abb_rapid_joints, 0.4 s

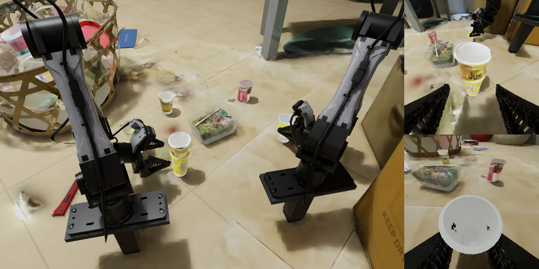R joints -47 139 38 26 -66 -74, 294 -316 58, 74 53 -41, 58 -81 1, 46. L joints 15 129 33 -10 67 107, 213 111 101, 12 -93 -36, -99 -14 0, 82. Camera -331 102 679, 71 -14 -69, -20 -98 0
T_ROB_R: MoveAbsJ [-47.4,138.7,37.9,26.2,-65.6,-73.6], vmax, fine, tool0;
T_ROB_R: g_MoveTo 45.9;
T_ROB_L: MoveAbsJ [14.9,129.1,32.9,-10.0,67.3,107.0], vmax, fine, tool0;
T_ROB_L: g_MoveTo 81.5;

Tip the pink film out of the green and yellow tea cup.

T_ROB_R: MoveAbsJ [-48.1,142.6,38.9,29.8,-70.0,-73.0], vmax, fine, tool0;
T_ROB_R: g_MoveTo 85.8;
T_ROB_L: g_MoveTo 80.6;
